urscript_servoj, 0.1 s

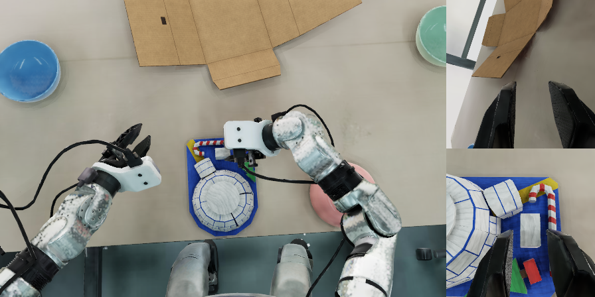R joints -60 -35 44 16 19 27 66, 311 -8 45, -3 70 -71, 100 3 -2, 28. L joints -37 91 -49 -25 -27 7 3, 332 146 118, 80 -47 -37, -55 -34 -76, 28. Camera 140 12 826, 22 -1 -98, -5 -100 0
servoj([-1.0479, -0.6090, 0.7756, 0.2865, 0.3269, 0.4746, 1.1455]) # right
rq_move(168) # right
servoj([-0.6461, 1.5935, -0.8566, -0.4388, -0.4736, 0.1207, 0.0609]) # left
rq_move(169) # left

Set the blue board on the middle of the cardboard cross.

servoj([-1.0640, -0.5740, 0.8150, 0.2951, 0.2967, 0.5191, 1.1157]) # right
rq_move(166) # right
servoj([-0.6452, 1.5940, -0.8562, -0.4390, -0.4736, 0.1209, 0.0610]) # left
